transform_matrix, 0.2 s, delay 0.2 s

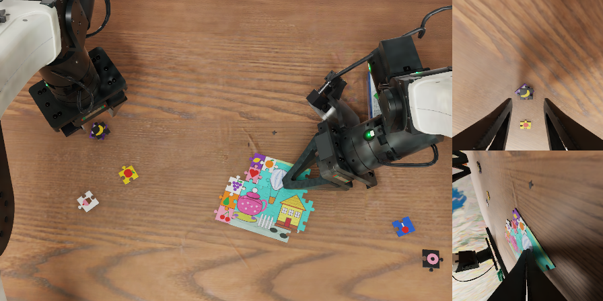R 329 -21 12, -20 80 -57, 10 -56 -82, 0. L 396 239 37, 3 0 -100, 61 -79 2, 40. Camera 5 1 850, 39 7 -92, 6 -100 -5
right matrix: 0.975 0.104 -0.196 0.329 0.221 -0.559 0.800 -0.021 -0.026 -0.823 -0.568 0.012; gripper: 0.000
left matrix: 0.794 0.607 0.031 0.396 0.608 -0.794 -0.004 0.239 0.023 0.022 -0.999 0.037; gripper: 0.040

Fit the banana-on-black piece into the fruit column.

right matrix: 0.975 0.082 -0.204 0.322 0.208 -0.647 0.733 -0.034 -0.072 -0.758 -0.648 -0.014
left matrix: 0.789 0.614 -0.020 0.393 0.614 -0.789 -0.002 0.239 -0.018 -0.011 -1.000 0.016; gripper: 0.039
